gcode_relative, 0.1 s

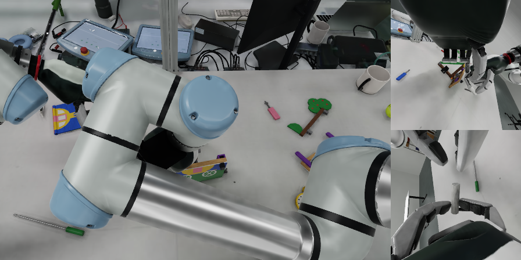R 435 129 236, -35 82 -44, 52 -22 -82, 13, tips 23 112 201, 29 139 202, 11 102 144, -14 105 142, -31 108 141. L 493 145 277, -71 -28 -65, 58 -76 -30, 24, tips -29 101 210, -31 139 211, -15 98 148, 10 103 143, 26 109 141. Camera 189 -13 804, 52 -6 -85, -5 -100 4

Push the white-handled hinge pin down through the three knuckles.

T1 G91 G1 X1.3 Y-1.1 Z0.5 A0.0 B0.3 C-0.6 S0.0
T2 G91 G1 X-0.8 Y-0.5 Z0.4 A-0.1 B-0.1 C-0.2 S30.2
